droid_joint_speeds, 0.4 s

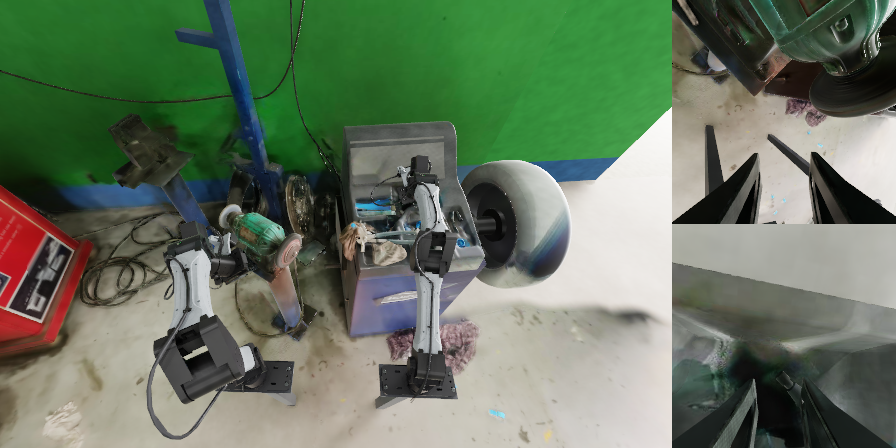R joints -3 152 152 -55 3 -22, 635 -275 905, 57 -8 -82, 23 -94 25, 32. L joints 27 75 62 -67 29 2, 254 268 968, 37 -36 -86, 29 -83 47, 35. Camera -120 -1 1676, 62 1 -79, 3 -100 0

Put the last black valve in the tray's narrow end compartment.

[0.00, 0.00, 0.00, 0.00, 0.00, 0.00, 0.67, 0.24, 0.33, 0.08, 0.13, -0.04, -0.06, 0.64]
